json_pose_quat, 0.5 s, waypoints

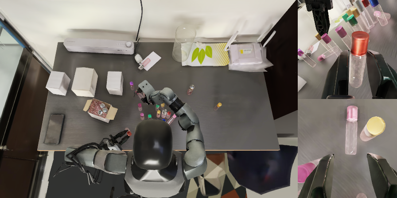R 337 54 73, 32 39 -86, 67 -74 -8, 36. L 148 134 68, 64 -76 -3, -64 -52 -56, 18. Camera -31 16 1053, 35 2 -94, 4 -100 -1
{"right": {"position": [0.337, 0.054, 0.073], "rotation": [0.131, -0.904, -0.339, -0.225], "gripper": 0.036}, "left": {"position": [0.148, 0.134, 0.068], "rotation": [0.095, 0.533, -0.481, 0.690], "gripper": 0.018}}

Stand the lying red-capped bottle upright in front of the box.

{"right": {"rotation": [0.131, -0.904, -0.340, -0.224]}, "left": {"position": [0.156, 0.153, 0.084], "rotation": [0.103, 0.718, -0.144, 0.674], "gripper": 0.012}}
